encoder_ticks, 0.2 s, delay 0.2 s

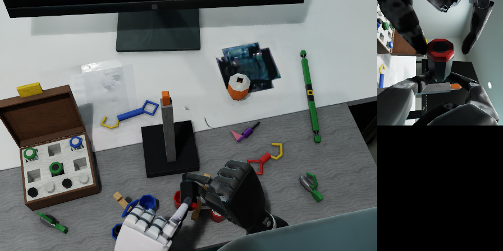R joints -15 -11 40 -8 -69 0 -47, 348 30 229, 62 78 10, -4 -9 100, 17, tips 3 91 172, 5 133 184, -7 91 119, -27 92 121, -46 95 119. L joints -1 12 -17 -22 82 -23 43, 304 44 231, 59 -81 -3, -7 -9 99, 35, tips 14 101 164, 16 159 170, 22 103 108, 41 105 108, 58 110 104. Camera 107 80 868, 47 -10 -88, -20 -98 0
1872,1918,2507,1952,1258,2046,1517,17,3,91,172,5,133,184,-7,91,119,-27,92,121,-46,95,119,2040,2180,1859,1798,2977,1790,2540,35,14,101,164,16,159,170,22,103,108,41,105,108,58,110,104

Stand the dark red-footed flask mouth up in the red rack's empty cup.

1897,1900,2483,1921,1391,2033,1566,6,3,91,172,5,133,184,-7,91,119,-27,92,121,-46,95,119,1969,2321,1857,1790,2752,1814,2462,34,14,101,164,16,159,170,22,103,108,41,105,108,58,110,104
